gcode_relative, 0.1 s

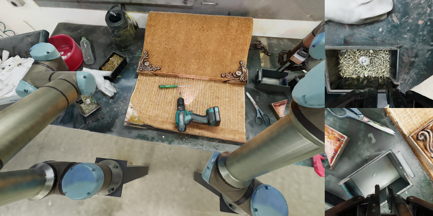R 593 -513 133, 2 1 -100, 65 76 3, 14. L 344 502 112, -15 14 -98, -71 -71 0, 15. Camera 85 3 767, 36 9 -93, 11 -99 -6

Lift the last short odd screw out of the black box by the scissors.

T1 G91 G1 X0.4 Y0.3 Z0.2 A0.0 B0.0 C0.0 S14.4
T2 G91 G1 X0.0 Y0.0 Z0.0 A0.0 B0.0 C0.0 S15.3
